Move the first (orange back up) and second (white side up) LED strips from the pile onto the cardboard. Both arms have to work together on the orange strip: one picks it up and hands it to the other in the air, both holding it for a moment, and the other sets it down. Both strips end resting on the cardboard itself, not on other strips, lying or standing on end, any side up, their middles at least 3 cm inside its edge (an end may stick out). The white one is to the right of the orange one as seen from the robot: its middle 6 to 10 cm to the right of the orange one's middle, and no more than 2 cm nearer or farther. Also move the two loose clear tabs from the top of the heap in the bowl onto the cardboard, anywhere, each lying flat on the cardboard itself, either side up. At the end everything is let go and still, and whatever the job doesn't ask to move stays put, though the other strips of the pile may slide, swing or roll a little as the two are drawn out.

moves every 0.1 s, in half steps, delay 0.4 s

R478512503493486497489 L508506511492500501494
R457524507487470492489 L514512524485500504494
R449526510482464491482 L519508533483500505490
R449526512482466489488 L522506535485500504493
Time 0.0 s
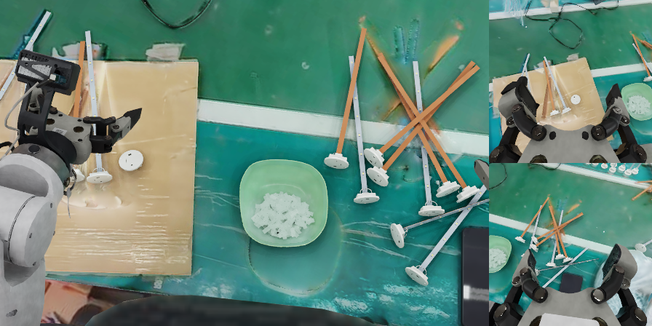C575 R594705311491555583599496514121e575702193 L446702329522555581597499475121e423701209

R450524514484466488482 L521508533485500504489
R449526512484464490488e562470531 L521510533483500505493
R451526512484466490482e568462534 L519508533483500505490
R455528509484466486488 L521508533483500505493e499482569
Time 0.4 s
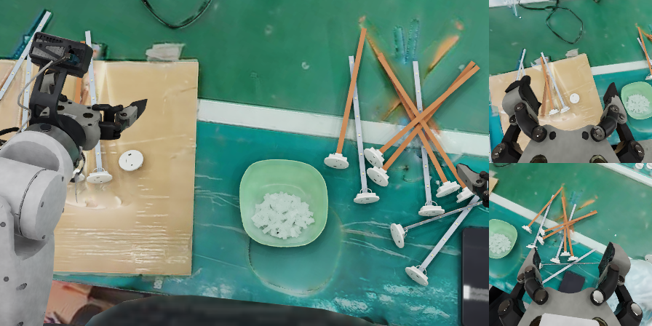C575 R584711312477565572593493536101e581700197 L449705334519565573597499475110e424701219

R453526509484464488482 L521508533483500505489e497480567
R451524512484464490488e540460559 L519508533483500507493
R452524514484466488482e540456562 L519508533485500504490
R457526511484466486488 L521508533483500505493
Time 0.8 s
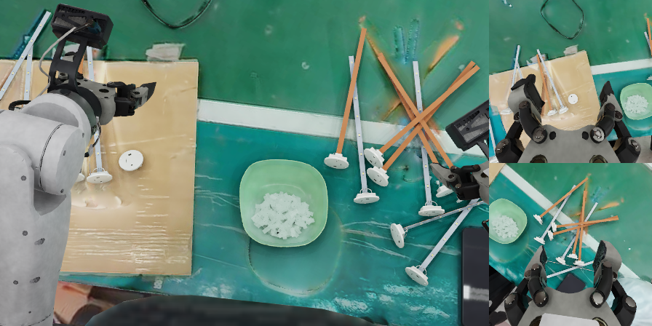C575 R573716314465574557580493559079e591695205 L452708340517575564597499476098e427698232

R453526511484466488482 L521510531483500505489
R448524514484466490488e500464575 L513510532483502509493e441442576
R446522515483464493482e498458579 L513510530483500507490e455438574
R454524513484464488488 L510508535483500509493
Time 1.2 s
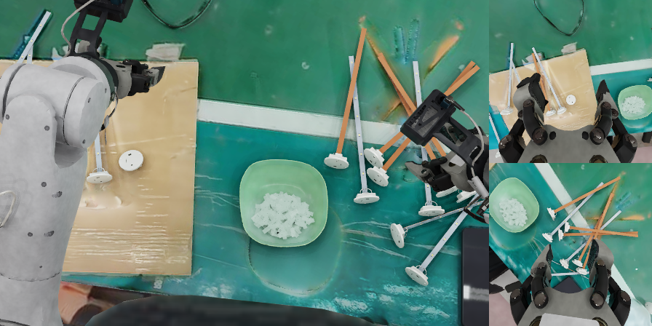C575 R562722316458583537562496578058e596688217 L457711346515583554597498477085e425693245

R452524516484466488482 L514508534483500507490
R445524513485466492488e470460578 L515508532483500507493
R467512509491480495492e492462550 L509504519491500506500
R481512509497494494500 L508500513494500503493
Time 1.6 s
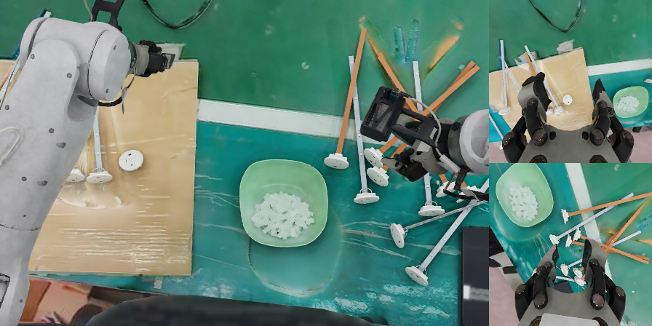C575 R553728318458589516540503591037e594682231 L460714352511590543597499477073e419683259

R479518507 L507504509494500501493e498472523
R470520503498498500500 L507504509494500501500e496468523
R474518500e502482514 L500500510496500503500
R480516501e510476515 L501500508496500503500
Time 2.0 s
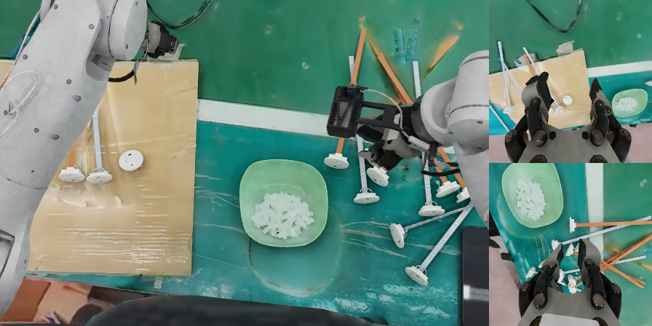C575 R545731320460592504526508596024e590677241 L462715356508593535597500477064e420675267

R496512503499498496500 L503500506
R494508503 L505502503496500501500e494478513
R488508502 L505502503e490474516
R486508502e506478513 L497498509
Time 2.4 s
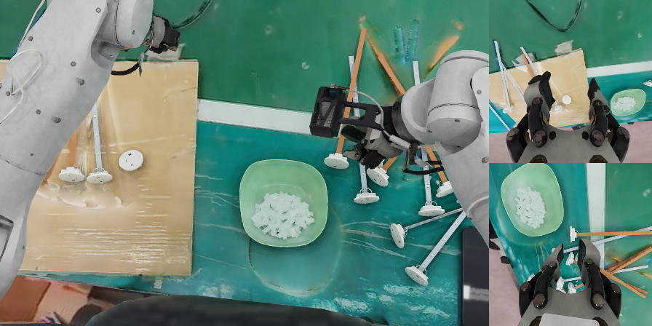C575 R539735320459591502525509596024e588676243 L463716358508595532597500477060e420670270

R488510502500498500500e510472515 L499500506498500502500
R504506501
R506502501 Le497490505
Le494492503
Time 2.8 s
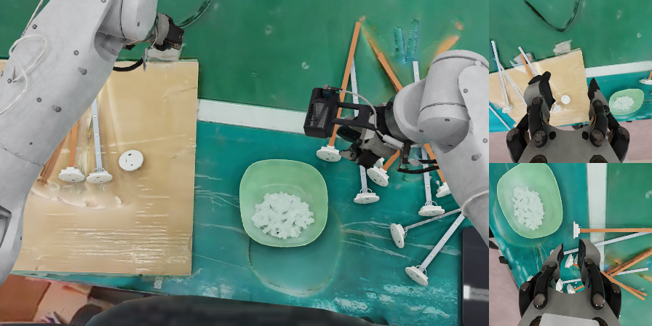C575 R536737320459591502525509596024e589674245 L464716358507595530597500477060e420667272

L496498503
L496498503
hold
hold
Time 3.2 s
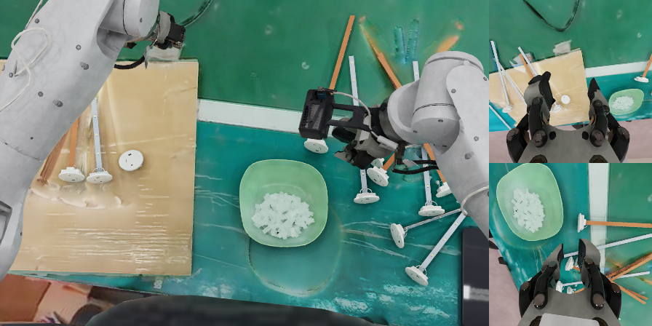C575 R537738321460592502524509597024e590671246 L464716358507595529597500477060e420666273

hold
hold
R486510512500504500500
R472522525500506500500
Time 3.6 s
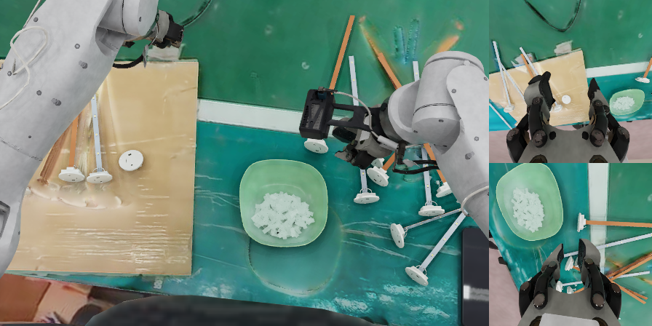C575 R537738321460592502524509597024e589671247 L464716359507595529597500477060e420666273

R472518517
R474514514498502500500
R478516518498504500500e479488522
R474516516e479486522
R486512512500502498500
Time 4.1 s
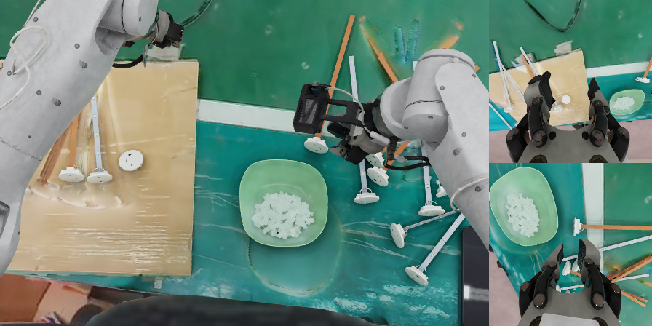C575 R534740324460592503526509596024e586672249 L464716359507595529597500477060e420666273

R493512505
R496514501
R498518498
R497520496
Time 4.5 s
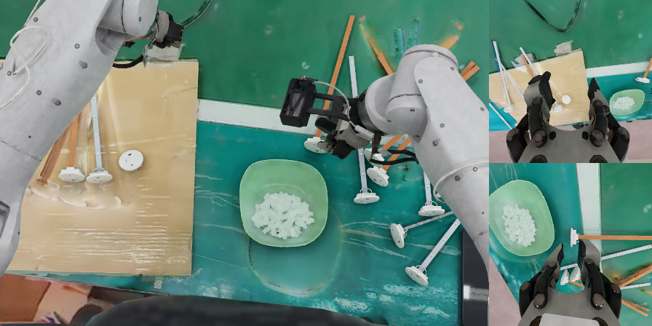C575 R530743327460592503529509595024e582671252 L464716359507595529597500477060e420666273

R497516496e501490506
R497514496e503488506
R504512501
R504506501500500500476
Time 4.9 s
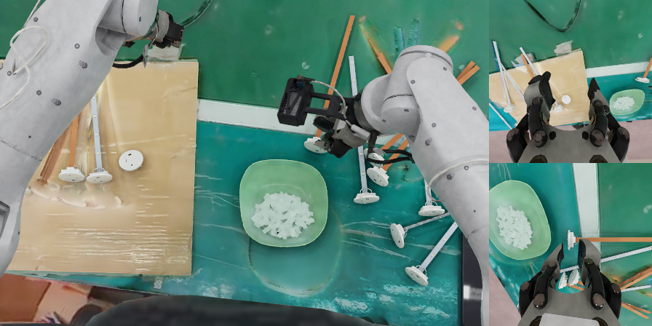C575 R530746327461592504529509595024e581671252 L464716359507595529597500477060e420666273

R500502498500500500476
R498500498500500500488
R498502498500500500494
hold
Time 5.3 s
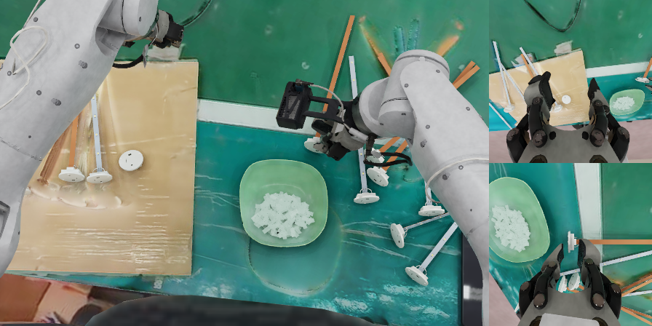C575 R530748327460592503529509595010e580670253 L464716359507595529597500477060e420666273

hold
hold
hold
hold
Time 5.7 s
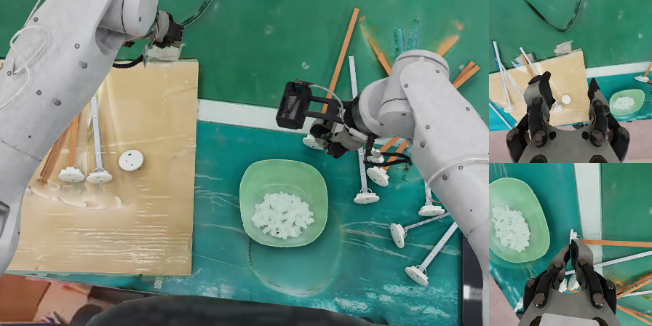C575 R530748327460592504529509595000e581670253 L464716359507595529597500477060e420666273

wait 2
R500484498
R500466498
R500440502 L516504497
R501424506 L531508493e505490507
R478434487508498499500 L553514490500502500494e513490508
R456450464512496498500 L557516489500502502494
R429476438516492497500 L572520484500500500492
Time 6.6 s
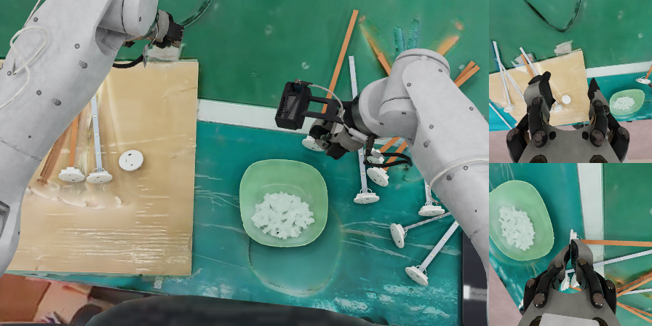C575 R529743326460592502529510595000e583669252 L464716359507595529597500477060e420665273

R420494428517492495500 L582520483500502500495
R406502428515490496500 L586522482500502500492
R403500440514490496500 L584522483500500500495
R411498460508494499500 L574520482500502500494e545488505
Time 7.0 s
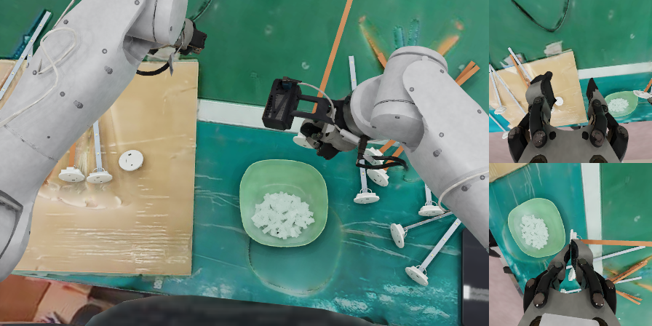C575 R521733321462592509528502596000e587668250 L476720357507595529597500478053e425665274

R417498473 L565516486e539486506
R433498488 L545510493
R440498493 L539508492
R462498500 L525506494
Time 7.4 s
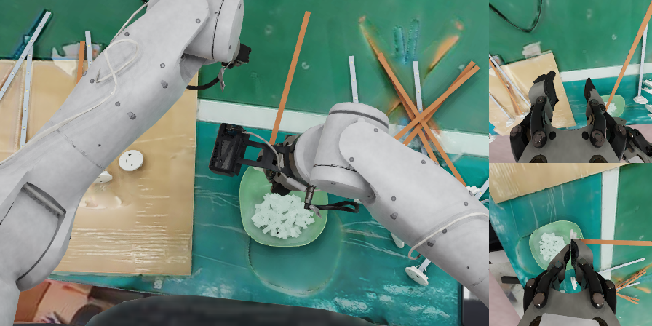C575 R503733309464592516524492597000e586672248 L492724353508595529597499477045e435665275

R476498500 L519504495
R492498503 L510502496
L506500499
R503498504
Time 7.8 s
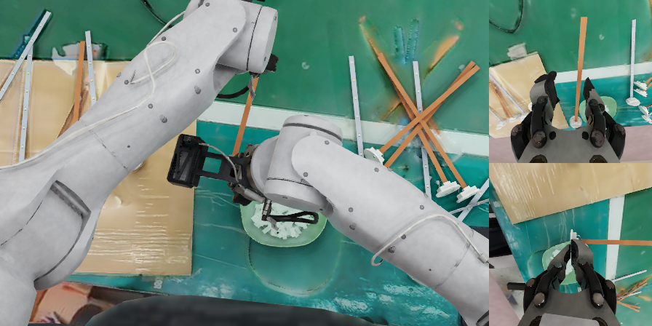C575 R492733307463592516523493597000e579674251 L499726352507595529597500477043e441663275

R502498502
R502498502
hold
hold
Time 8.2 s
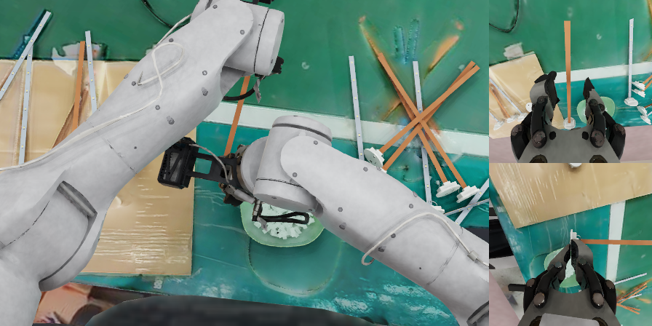C575 R491733307463592516523493597000e577674251 L500727352507595529597500477043e442663275

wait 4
L499514504500500500489
L497526507500500500489
L495530505498500500493
L496526503
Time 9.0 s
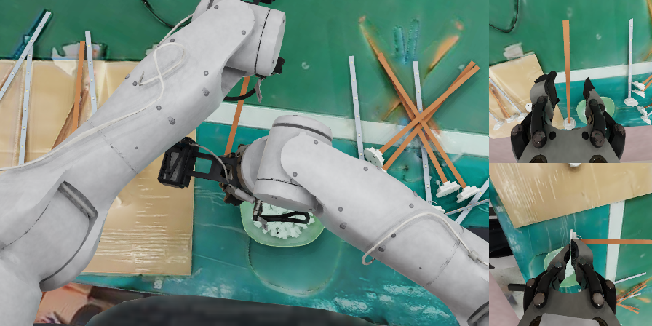C575 R491733307463592516523492597000e577674251 L500726351507595529597500477043e443663275

L498520502
L500512500
L502510500
L502514502
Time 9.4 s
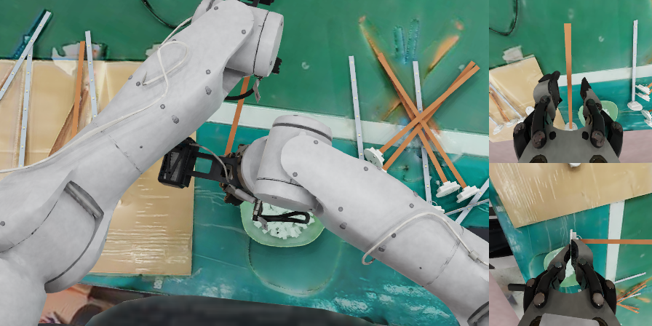C575 R491733307464592516523492597000e577674251 L500731354507595529597500476033e445663275

L500516502
L500514502
L502508502500498500467
L502502500500500500467
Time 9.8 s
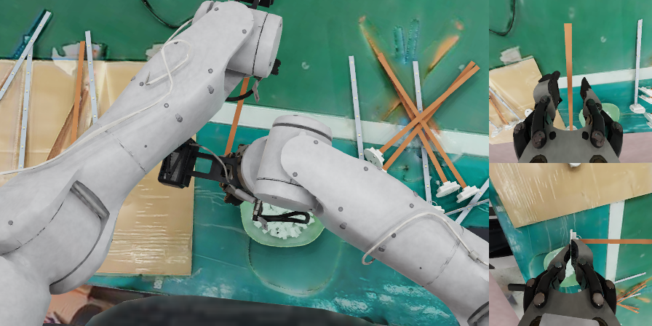C575 R491733307464592516523492597000e577674251 L500733354507595529597500476033e446663274

L500500500500500500480
L500500498500500500494
L500500498500500500494
L500502498500500500495
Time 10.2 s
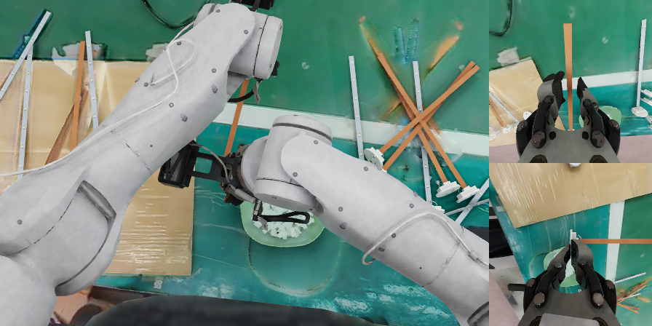C575 R491733307464592516524492597000e577674251 L500735354507595529597500476007e447663274

hold
hold
L498502498
L498502498
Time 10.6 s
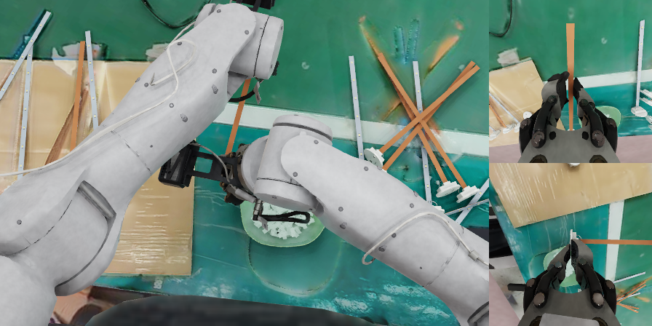C575 R491733308464592516524492597000e577674251 L500735354507595530597500476006e447663274

hold
hold
L498502498
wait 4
R500500500500500500525
R500500500500500500525
R500500502500500500519
hold
hold
hold
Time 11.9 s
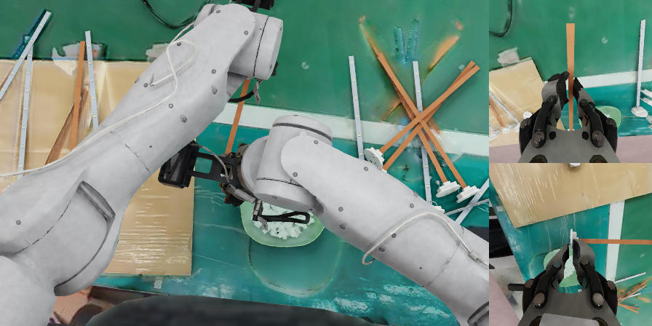C575 R491733307464592516523492597023e577674251 L500735354507595530597500476006e447663274

hold
R516498497 L477498506
R531498493 L453496511
R555498489 L432496503498504500495
R569500485 L429496487498510500495
R585502487498498500500 L432500456496528503495
